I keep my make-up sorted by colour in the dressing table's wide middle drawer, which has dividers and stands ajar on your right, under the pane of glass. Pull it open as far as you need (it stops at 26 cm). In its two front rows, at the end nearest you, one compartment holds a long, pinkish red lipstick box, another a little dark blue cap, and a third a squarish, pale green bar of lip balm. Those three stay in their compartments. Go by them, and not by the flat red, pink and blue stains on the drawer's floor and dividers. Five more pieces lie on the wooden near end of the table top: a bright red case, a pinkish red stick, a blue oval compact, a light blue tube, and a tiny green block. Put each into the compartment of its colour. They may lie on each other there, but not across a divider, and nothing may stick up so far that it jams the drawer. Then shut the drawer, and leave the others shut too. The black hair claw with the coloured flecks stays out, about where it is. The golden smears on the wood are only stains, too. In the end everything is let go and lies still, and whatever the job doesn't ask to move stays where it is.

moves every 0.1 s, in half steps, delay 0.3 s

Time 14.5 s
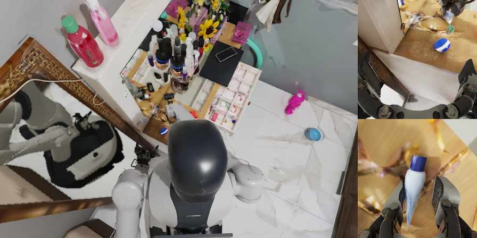C573 R485833370491593537597501523043e539754290 L446808303512525596599501488121e439744180

R501456490
R504440490e544518507
R509436489e547512513
R510460499
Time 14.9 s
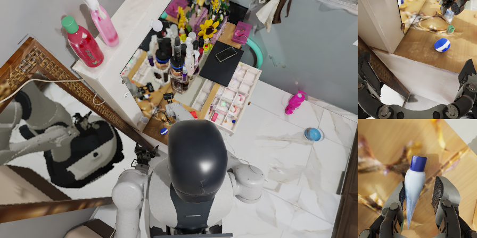C573 R485831370491593536597501523042e539754290 L446808303512525596599501488121e439744180

R504486504
R506502500
R504502499
R503502500
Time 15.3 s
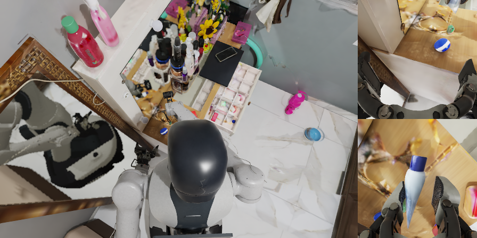C573 R485820368490593537597501523042e546757291 L446808303512525596599501488121e439744180

R503502500
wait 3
R531500500
R561498499500500497490
R559502500
R558502499501500496490
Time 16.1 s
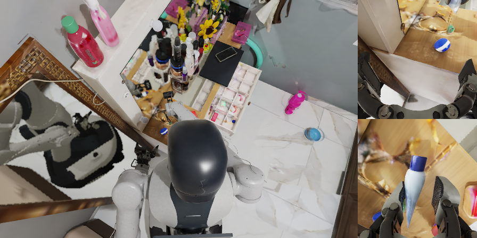C573 R485820368490593536597501523042e546757291 L446808303512525596599501488121e439744180

R565500497501498496490
R578500499503500494490
R551500500
R550500499e552502502
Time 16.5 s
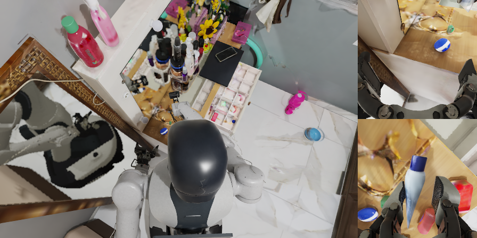C573 R497820367492593537597499523042e557761290 L446808303512525596599501488121e439744180

R561500496503498497490e564502502
R585498503504500493490
R552500499
R550500496500500497490
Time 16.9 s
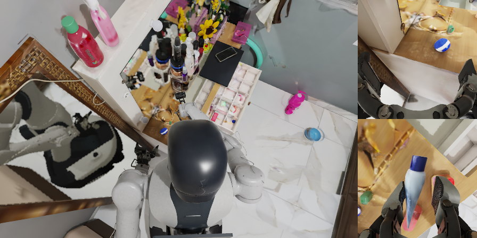C573 R508819367494592538597497523042e567763289 L446808303512525596599501488121e439744180

R559498495500500497490
R581500496501500496490
R551502497e551490497
R552502496503502497490e552486499
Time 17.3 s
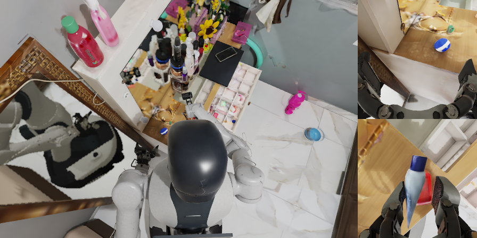C573 R520819366497592539597494523042e577763288 L446808303512525596599501488121e439744180

R565496497504500496490
R579498495503500494490
R551500495
R551500495
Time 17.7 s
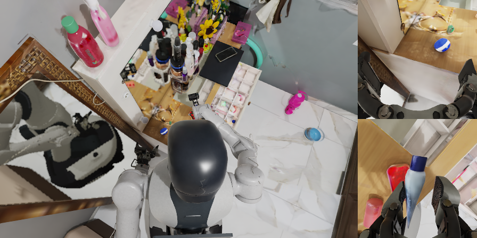C573 R532819365498592540597491523042e587762286 L446808303512525596599501488121e439744180

R559500492503500497490e554482486
R579500492503502494490e564476482
R554500495
R552500493501500496490
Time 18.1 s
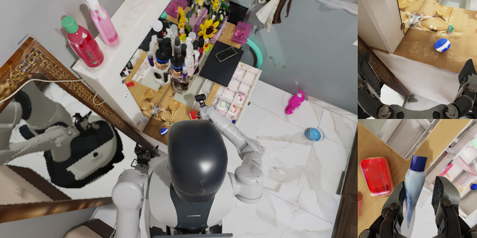C573 R541819364500591541597490524042e595762283 L446808303512525596599501488121e439744180

R559500489
R578500488501500496490
R552500493
R550502490503500497490
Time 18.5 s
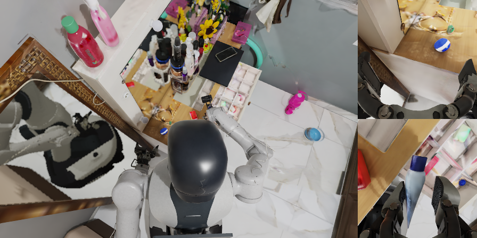C573 R554819362503591542596486523042e605758279 L446808303512525596599501488121e439744180

R559500486503500497490e544474476
R578502482503502494490e552468471
R552500490
R550502488
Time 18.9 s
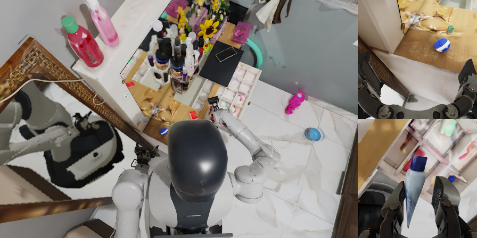C573 R564819360504590543596484523042e611756275 L446808303512525596599501488121e439744180

R559502486501498499490
R579502481503500494490
R551502486
R544518487493500493490
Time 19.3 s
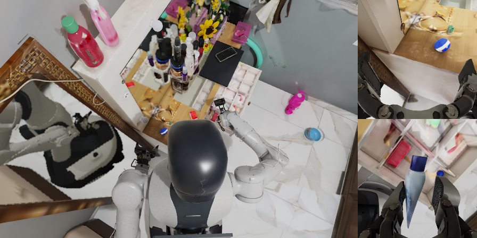C573 R577820357506590544596482523042e619751269 L446808303512525596599501488121e439744180

R548532486487500490490
R552534485486502489490
R531544492479500487490
R514558497470500484490
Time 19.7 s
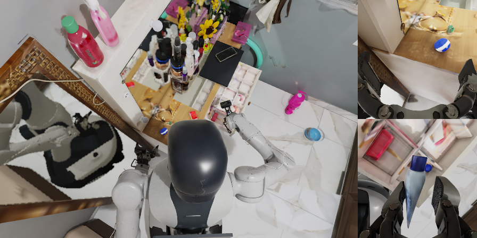C573 R586821354509590543595479524042e624747265 L446808303512525596599501488121e439744180

R494566503480500491490
R489568506490500499490
R493564501
R493556501
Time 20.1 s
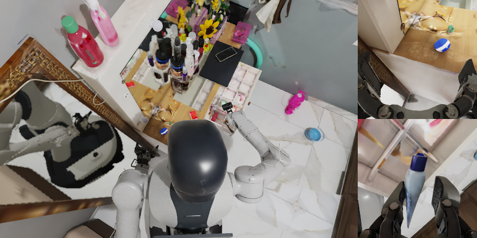C573 R595831351519594528592473527042e620750270 L446808303512525596599501488121e439744180

R493546501
R493542499500498500490
R494538500
R494536497
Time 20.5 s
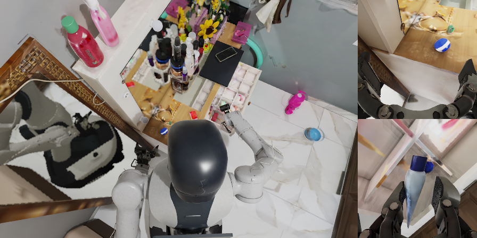C573 R594844352520595524592473528042e614755273 L446808303512525596599501488121e439744180

R496522499497498500514
R496510499499498501507
R499502501500500500505
hold
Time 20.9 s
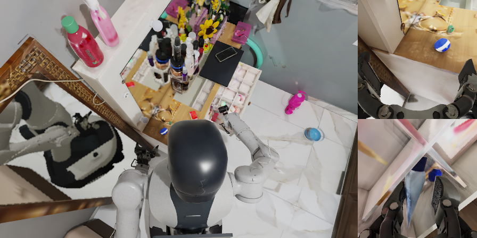C573 R593851352520595525592473529043e610757274 L446808303512525596599501488121e439744180

hold
hold
R500480500
R500460500
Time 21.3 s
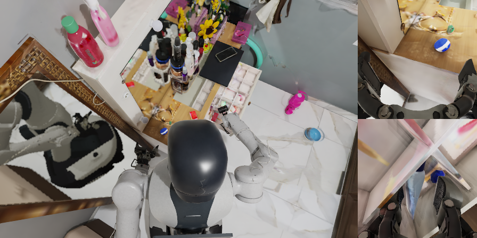C573 R593852352520595524592473529049e610757274 L446808303512525596599501488121e439744180

R501434504506500503500
R501420504510500504500
R503414503521500507500
R503416503532500510500
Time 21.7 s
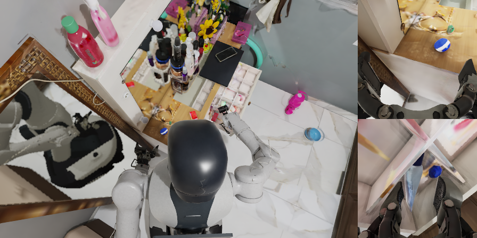C573 R592848352520595524592473529049e611756274 L446808303512525596599501488121e439744180

R504418499535500513500
R504420496534498511500
R507452496520498506500
R506486494
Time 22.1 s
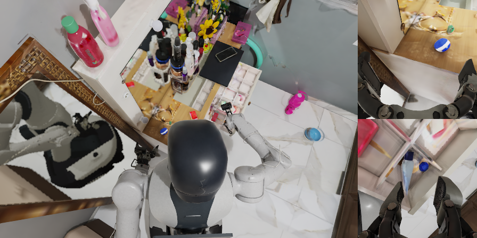C573 R592830354514590541594475524049e622749266 L446808303512525596599501488121e439744180

Re497508494
Re496508496
R494500500
R494500500
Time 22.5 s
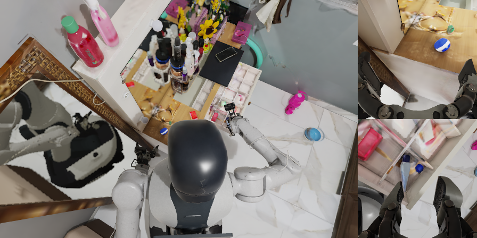C573 R593822353510586551595476522049e628744260 L446808303512525596599501488121e439744180

hold
hold
hold
hold
